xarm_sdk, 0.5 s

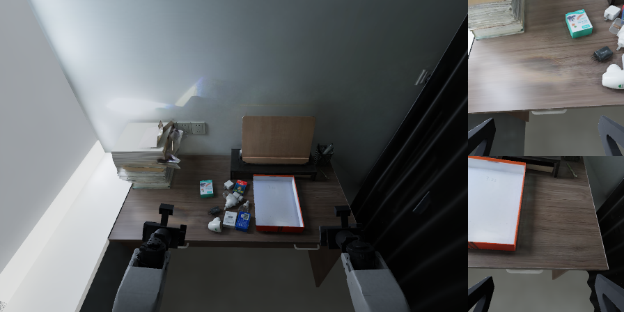R 595 -296 234, 79 -10 -61, -1 -99 15, 89. L 592 296 238, 78 9 -62, -2 -99 -17, 89. Base. Head 0 42. Camera 156 59 974, 74 1 -67, 1 -100 0
right.set_servo_cartesian([595.0, -296.4, 234.0, 166.6, -51.2, 9.7])
right.set_gripper_position(844)
left.set_servo_cartesian([592.2, 296.4, 238.2, -164.7, -50.1, -13.1])
left.set_gripper_position(843)
base.move(0.0, 0.0, 0.0)
head.move(0.0, 42.1)

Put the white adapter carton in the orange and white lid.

right.set_servo_cartesian([594.9, -296.4, 233.9, 166.6, -51.2, 9.7])
left.set_servo_cartesian([592.2, 296.4, 238.5, -164.7, -50.2, -13.1])
left.set_gripper_position(841)
base.move(21.9, -7.1, 0.0)
